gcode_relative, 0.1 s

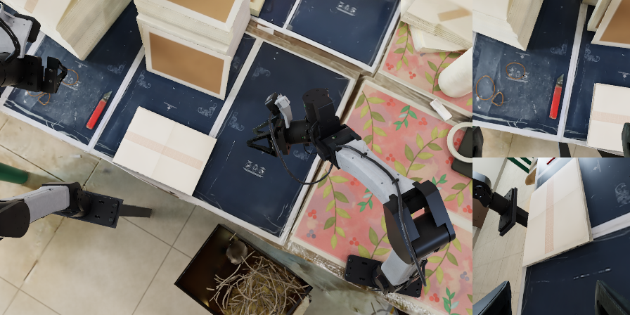R 267 -6 120, -22 90 -38, 72 -12 -69, 59. L 269 462 312, 46 0 -89, -1 -100 0, 98. Camera 50 -6 1062, 16 4 -99, 22 -97 0

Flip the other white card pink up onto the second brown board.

M2
